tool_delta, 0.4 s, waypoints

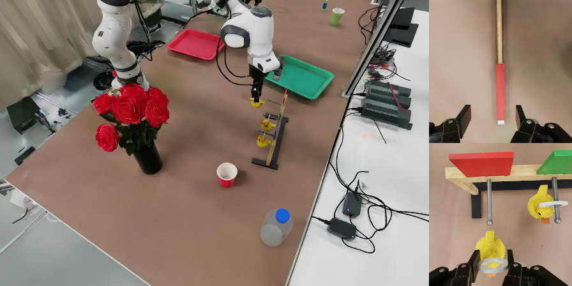R 166 707 763, 8 100 -5, -33 -2 -94, 38. L 207 707 1562, -2 100 7, -95 0 -33, 62. Camera 865, -2 81 59, 100 3 0

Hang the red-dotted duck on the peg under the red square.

R526499513502498501462 L502504501497500501499
